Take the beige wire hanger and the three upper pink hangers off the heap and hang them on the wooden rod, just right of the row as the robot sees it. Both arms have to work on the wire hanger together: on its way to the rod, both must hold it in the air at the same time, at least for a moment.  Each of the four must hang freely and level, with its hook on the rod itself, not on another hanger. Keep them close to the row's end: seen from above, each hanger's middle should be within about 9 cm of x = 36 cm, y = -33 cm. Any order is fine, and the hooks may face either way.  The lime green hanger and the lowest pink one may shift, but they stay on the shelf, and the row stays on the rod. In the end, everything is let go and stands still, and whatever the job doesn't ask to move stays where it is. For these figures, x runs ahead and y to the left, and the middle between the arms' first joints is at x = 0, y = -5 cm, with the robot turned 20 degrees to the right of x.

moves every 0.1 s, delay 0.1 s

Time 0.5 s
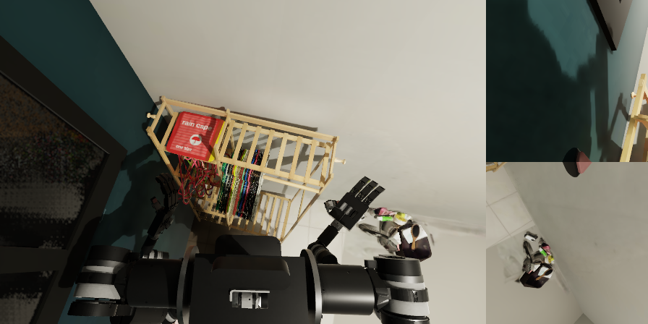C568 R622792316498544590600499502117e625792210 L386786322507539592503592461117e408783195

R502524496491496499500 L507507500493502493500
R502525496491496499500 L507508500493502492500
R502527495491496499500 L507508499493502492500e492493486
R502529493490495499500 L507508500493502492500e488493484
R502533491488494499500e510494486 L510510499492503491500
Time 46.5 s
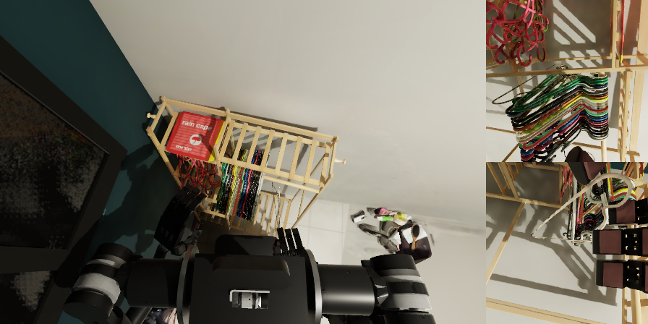C568 R540807278410489541541448575035e594784193 L444769293599491507509525404115e382770175

R499500514
R499500515502500500500
R499500509
R499499509
R499498512
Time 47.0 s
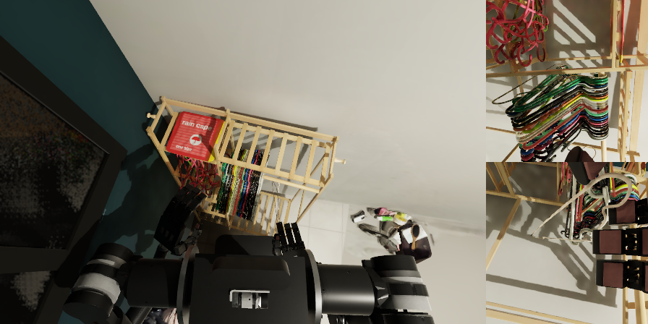C568 R539807284410488541541446574035e593786198 L444769293599491507509525404115e382770175

R498498514501500500500
R498498514
R499498514501500500500
R499495513502500500500
R498493512
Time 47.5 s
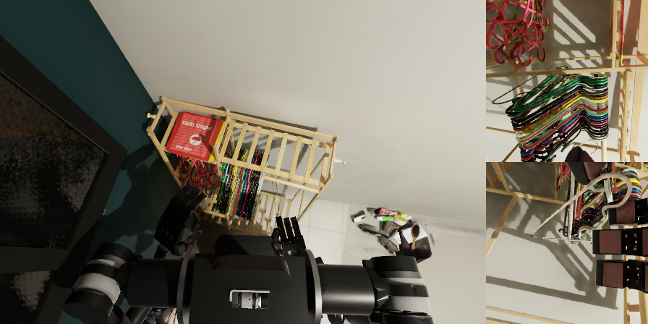C568 R539806291410487541541445573035e593787202 L444769293599491507509525404115e382770175

R498493512502500500500
R499493512
R499495509
R498488510503500500500
R497479514504500501500
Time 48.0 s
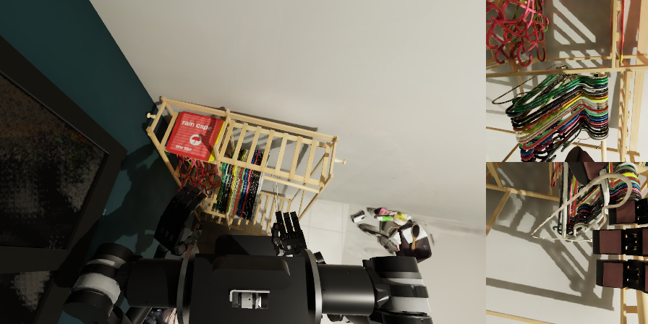C568 R538802297410486540541443572035e592788204 L444769293599491507509525404115e382770175

R497478507503500501500
R498479498503500500500
R498487491
R497494487502500500500
R497497489
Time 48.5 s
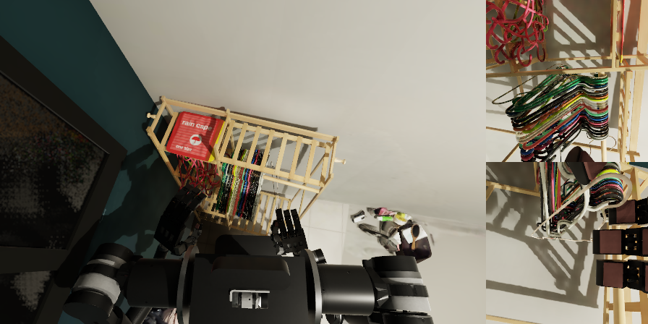C568 R537793296410484540541440568035e591786201 L444769293599491507509525404115e382770175

R498501490
R498505488502500500500
R498506489
R497507492
R497510492
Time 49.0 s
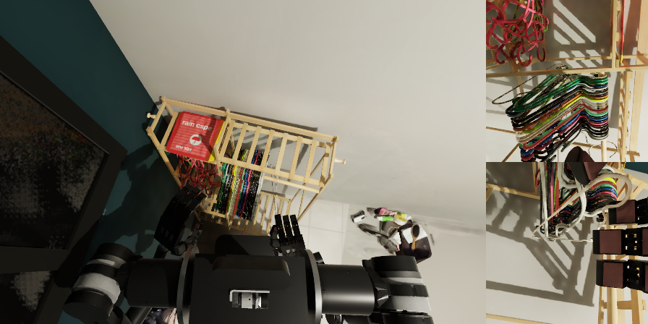C568 R536795291410483539541438567035e591786201 L444769293599491507509525404115e382770175

R498508494
R498508496
R497511497501500500500
R497511498
R497510499
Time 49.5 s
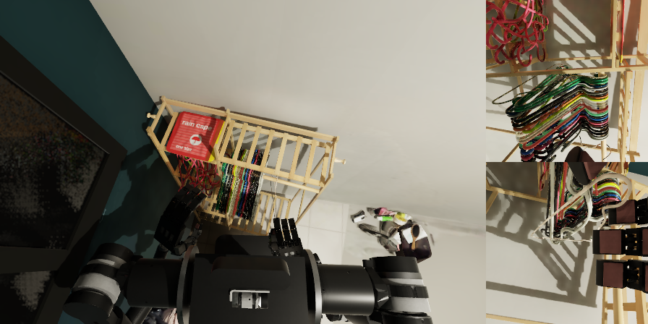C568 R535800288410483539541438567035e591788205 L444769293599491507509525404115e382770175

R498506499501500500512
R500501500501500500512
hold
hold
hold
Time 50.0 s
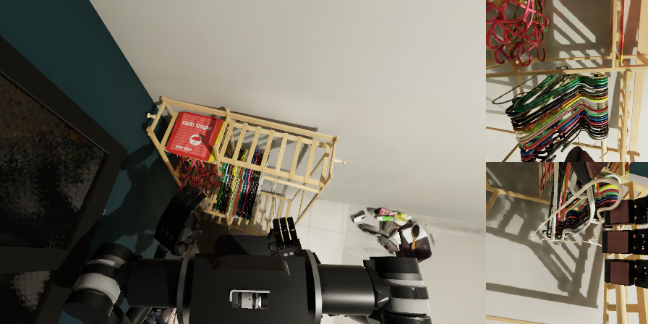C568 R534802288410482539541438566046e591789209 L444769293599491507509525404115e382770175

hold
hold
R500500500500500500512
R500500500500500500512
hold
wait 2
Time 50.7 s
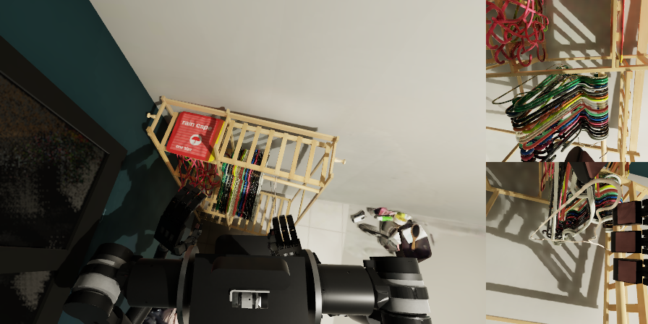C568 R534802288410482539541438566058e591789209 L444769293599491507509525404115e382770175

hold
hold
R500500500500500500512
R500500500500500500512
hold
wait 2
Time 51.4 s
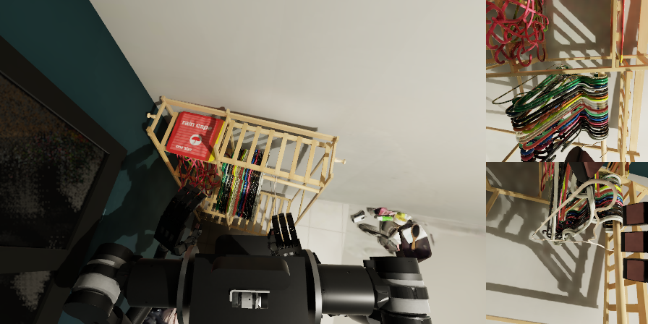C568 R534802288410482539541438566070e591789209 L444769293599491507509525404115e382770175

hold
hold
R500500500500500500512
R500500500500500500512
hold
hold
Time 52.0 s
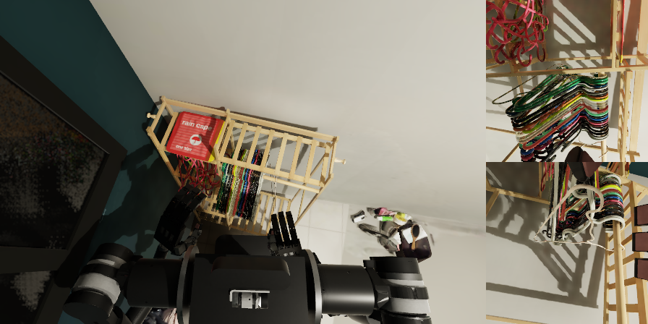C568 R534802288410482539541438566083e591789209 L444769293599491507509525404115e382770175

hold
hold
R499504501498498500500
R498508503495497499500
R498510503494497499507
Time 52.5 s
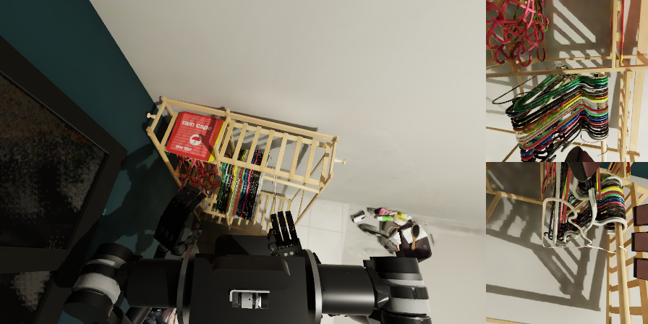C568 R534803289409483538540439569082e591789209 L444769293599491507509525404115e382770175

R498510502494497500507
R498509503494497500505
R498509502495497499500
R499509499495497499500
R499508497495497499500
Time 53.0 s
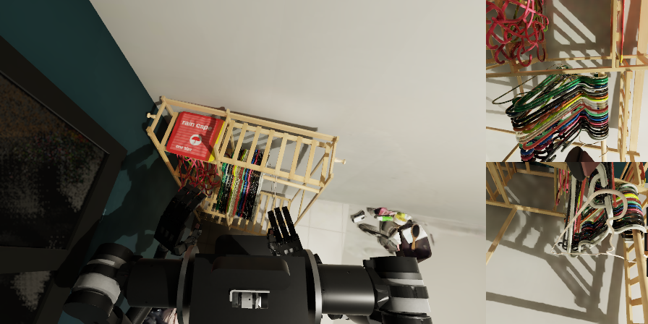C568 R532809290407488534535447577092e593788206 L444769293599491507509525404115e382770175

R499507494495497499500
R499507491495496499500
R500507489496496499500
R500506489496496499500
R504504489496498499500
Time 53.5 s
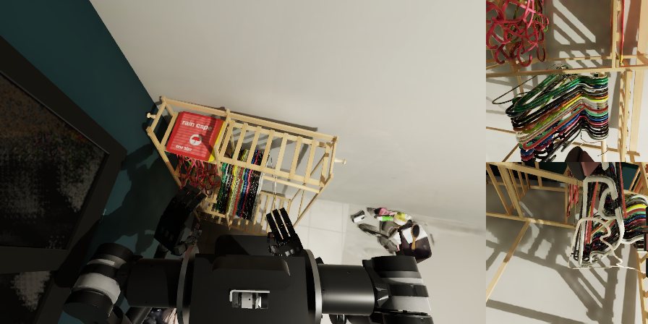C568 R532813286404492527528454585092e595787199 L444769293599491507509525404115e382770175

R508501488496499499500
R507500490497500500500
R509499492497501500500
R511498492
R512498491498501500500
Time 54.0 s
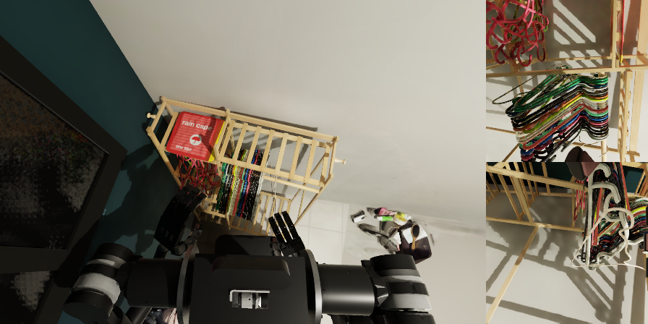C568 R536812281404494527527459587092e597784191 L444769293599491507509525404115e382770175

R511498492497501500500
R506499495
R508498496497500503500
R511497496495500507500
R510498496496500505500
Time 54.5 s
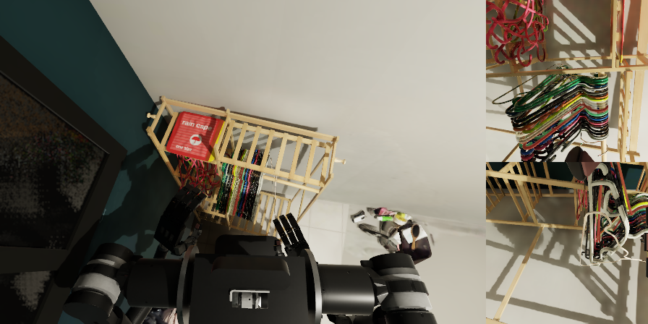C568 R541811278404492528529465589092e599781186 L444769293599491507509525404115e382770175

R508498500495499509506
R508497503493499515506
R508497504492499516500
R507497504493499515500
R504499503496500509500
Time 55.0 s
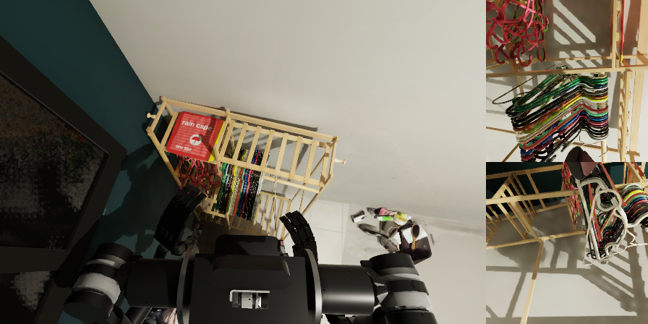C568 R545810278408473528533483593098e598781185 L444769293599491507509525404115e382770175

R504499503496500509505
R505498503495499512505
R505498503495499510500
R504499503495499509500
R504499502496499509500
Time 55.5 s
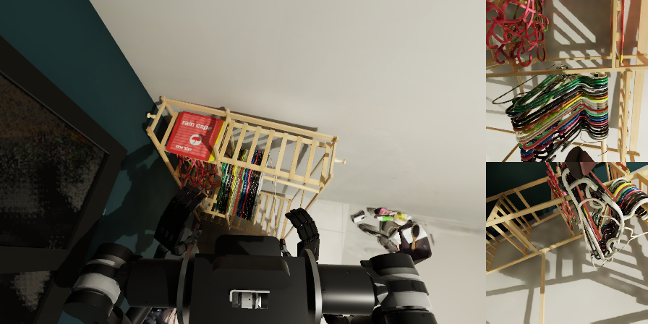C568 R548809280415456530534498594103e596781185 L444769293599491507509525404115e382770175

R504499502496500508500
R504499502496500507500
R503498501497499507506
R503499501497499506506
R502500502497500506500
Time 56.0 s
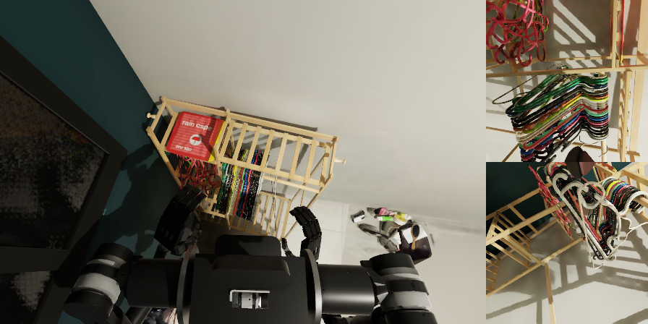C568 R550808281421447531532508594108e595780185 L444769293599491507509525404115e382770175

R502499501498500505500
R502499501498500504500
R502499501498500504500
R501499501498500504500
R501500501498499504500
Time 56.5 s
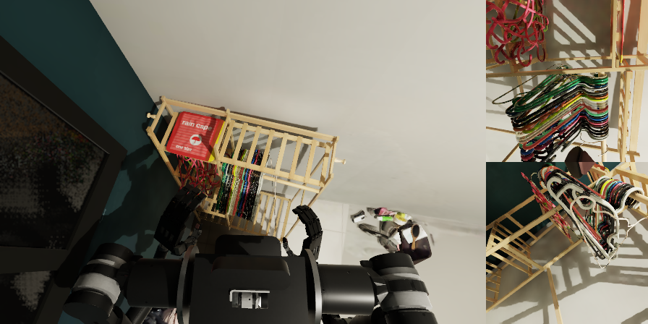C568 R551807281426442533531515594109e593779184 L444769293599491507509525404115e382770175

R502500501498499504500
R502499501498500504500
R502499500498500504500
R502499500498500504500
R502499501498500504500
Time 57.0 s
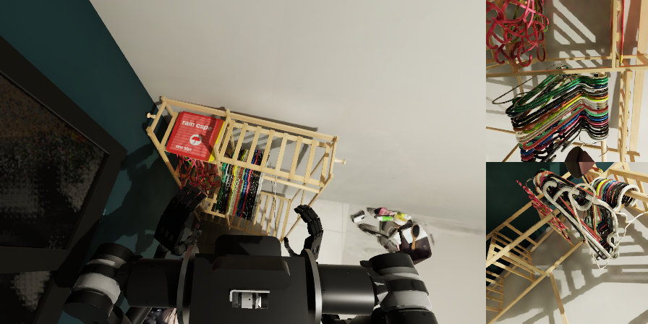C568 R552807282430437535529520594109e593778183 L444769293599491507509525404115e382770175

R502499501498499504500
R502500501498499504500
hold
hold
hold
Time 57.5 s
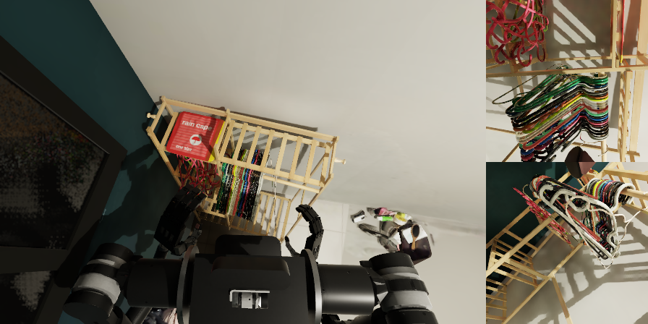C568 R553807282434434536526524593109e592778182 L444769293599491507509525404115e382770175

hold
hold
hold
hold
hold
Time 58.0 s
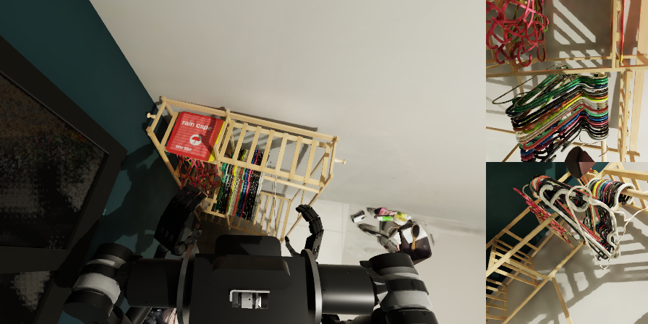C568 R553807282434434536526524593109e592778182 L444769293599491507509525404115e382770175

hold
hold
hold
hold
hold
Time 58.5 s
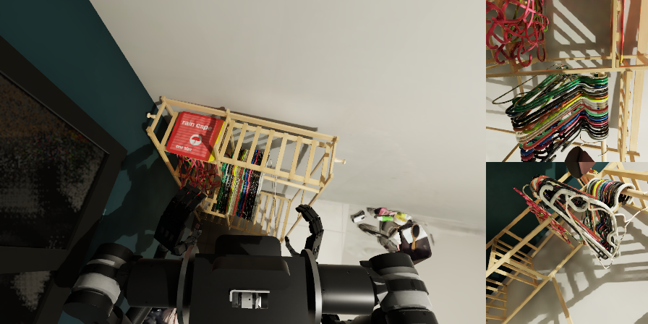C568 R553807282434434536526524593109e592778182 L444769293599491507509525404115e382770175

hold
hold
hold
hold
hold
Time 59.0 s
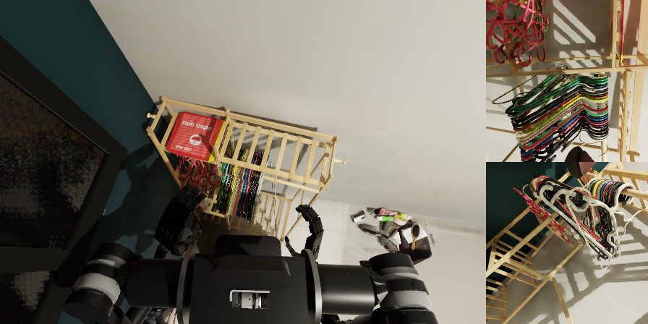C568 R553807282434434536526524593109e592778182 L444769293599491507509525404115e382770175

hold
hold
hold
hold
hold
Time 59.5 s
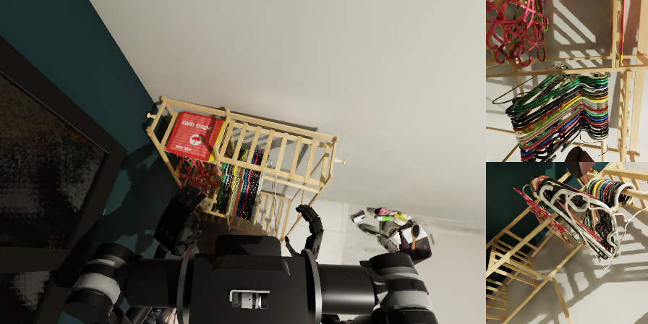C568 R553807282434434536526524593109e592778182 L444769293599491507509525404115e382770175

hold
hold
hold
hold
hold
hold
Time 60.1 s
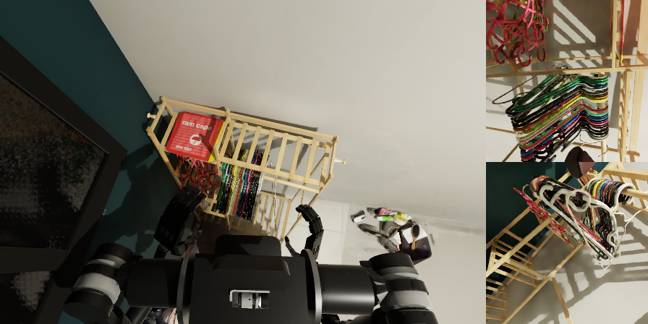C568 R553807282434434536526524593109e592778182 L444769293599491507509525404115e382770175

hold
hold
hold
L500506504498500503500e500501501
L499524513494501509500e502505506
L492545526490501516500e504512512
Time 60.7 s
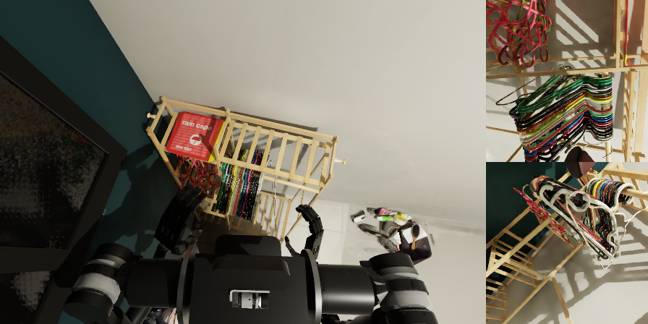C568 R553807282434434536526524593109e592778182 L444774296600498506506521402115e382771177

L478562538485498521500e505516518
L461570544482493523500e505517520
L445568545481488521500e506517521
L437558541482485517500e506515520
L442542531487485513500e505512517
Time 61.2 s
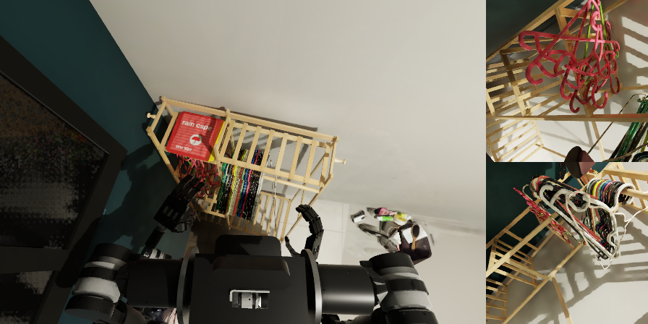C568 R553807282434434536526524593109e592778182 L426807316593535512515494401115e385778185

L462523518493490507500e503507510
L486508507497496502500e501503504
L497501502
hold
hold
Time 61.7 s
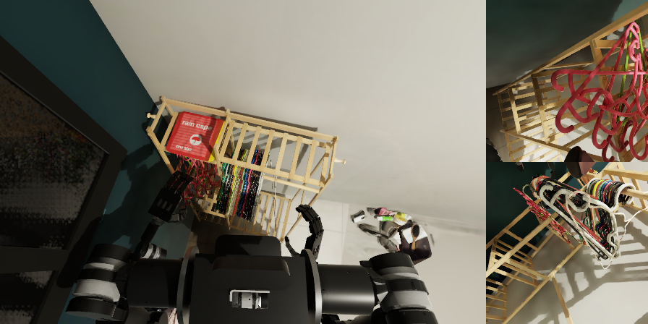C568 R553807282434434536526524593109e592778182 L413815323587545519528487405115e387781189

hold
L502504500502499505500
L503508500504498509500
L503508499503498507500
L502507499503498506494
L502507499503498506494
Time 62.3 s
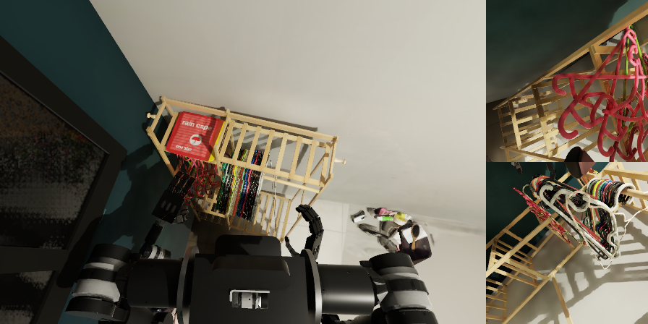C568 R553807282434434536526524593109e592778182 L414819323580555525532496405108e394780188

L502507499503498505500
L502506500502498505500
L502505500502498505500e504498497
L502505499502499504500e501498497
L503505498501499503500
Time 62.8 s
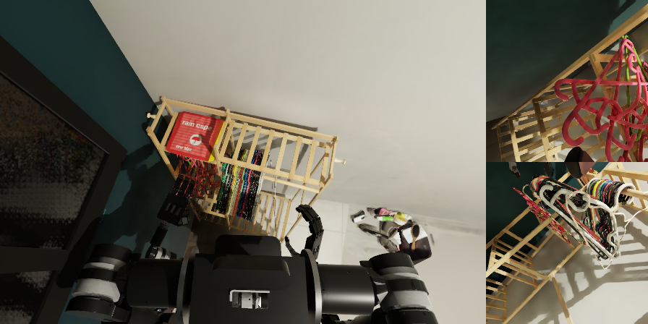C568 R553807282434434536526524593109e592778182 L415821323574560530535504406108e400779187

L501504500502499504500
L501504500502499503500
L501503500501499503500
L501502500e496499498
L501503500501499502492e493499497
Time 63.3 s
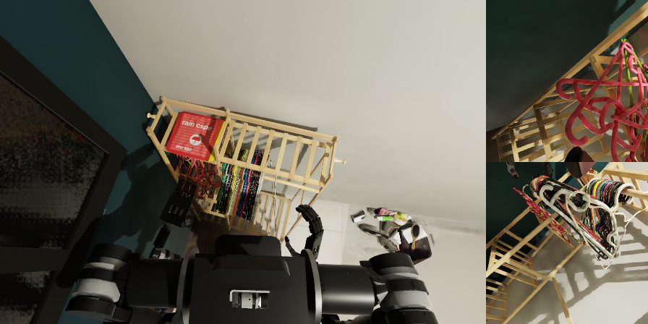C568 R553807282434434536526524593109e592778182 L416823322569564533536509407108e403778186

L502503499501499502492
L502502499501500502500
L501502500
L500503500501499502500
L500502500501499502500
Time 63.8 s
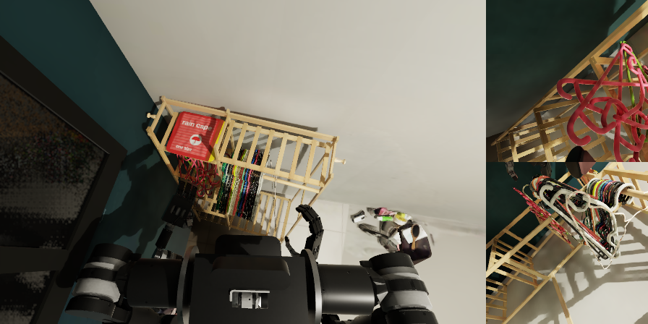C568 R553807282434434536526524593109e592778182 L416825322566566535537513408100e402778186

L501502500501499502500e496499498
L501502500e494499498
L502503499501500502500
L500503500
L501502500501499502500
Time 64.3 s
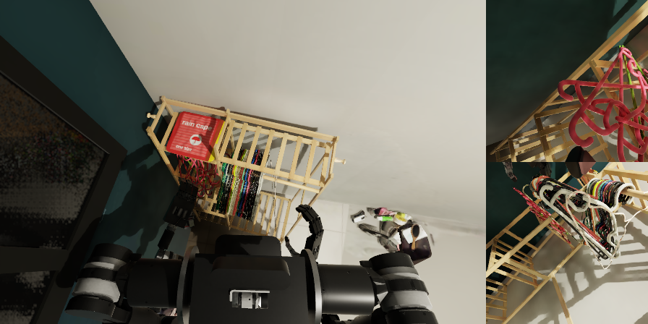C568 R553807282434434536526524593109e592778182 L416826322563568537537516408100e403777185

hold
Le492500498
Le491500498
hold
hold
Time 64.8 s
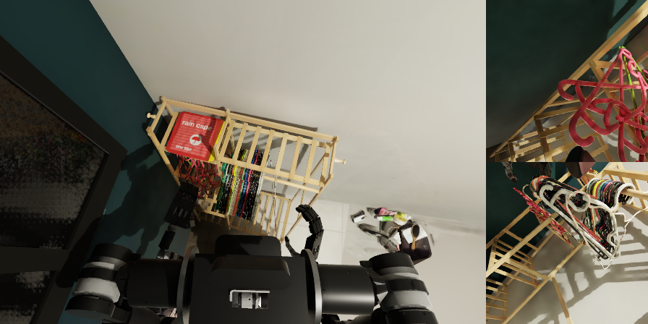C568 R553807282434434536526524593109e592778182 L417826322562569538537517409100e402777185

hold
hold
hold
hold
hold
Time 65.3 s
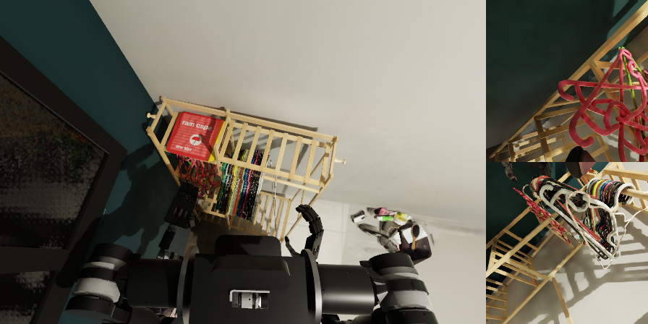C568 R553807282434434536526524593109e592778182 L417826322562569538538517409100e402777185

hold
L498504502500500500486
L495507503500500500486
L494507504500499500488
L495507504500499500486
L496508504500500500493e490504504
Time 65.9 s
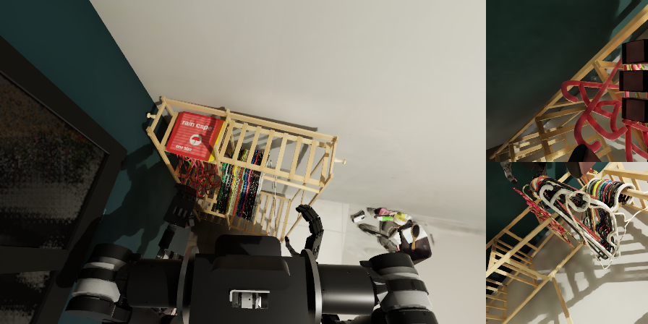C568 R553807282434434536526524593109e592778182 L415829323562569539538517409071e401779187

L496508503500500500489e489504504
L499508502
L500508502
L500508501
L500508501
